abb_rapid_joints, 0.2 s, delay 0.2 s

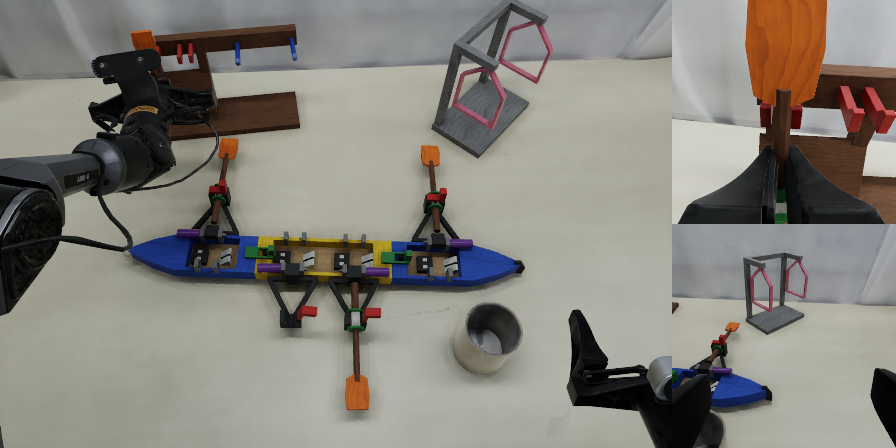R joints 4 1 -1 -6 18 2, 181 -299 205, 97 1 -23, 3 -100 8, 100. L joints -10 128 -77 -38 -30 25, 589 248 126, 92 14 -36, 15 -99 0, 7. Camera -12 7 713, 52 -2 -85, -2 -100 2
T_ROB_R: MoveAbsJ [4.1,0.6,-0.7,-5.8,18.4,2.2], vmax, fine, tool0;
T_ROB_R: g_MoveTo 99.8;
T_ROB_L: MoveAbsJ [-9.6,128.0,-77.1,-38.1,-29.8,25.1], vmax, fine, tool0;
T_ROB_L: g_MoveTo 7.4;

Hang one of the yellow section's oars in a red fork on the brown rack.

T_ROB_L: MoveAbsJ [-9.2,128.8,-78.6,-38.5,-29.0,26.0], vmax, fine, tool0;
T_ROB_L: g_MoveTo 0.0;
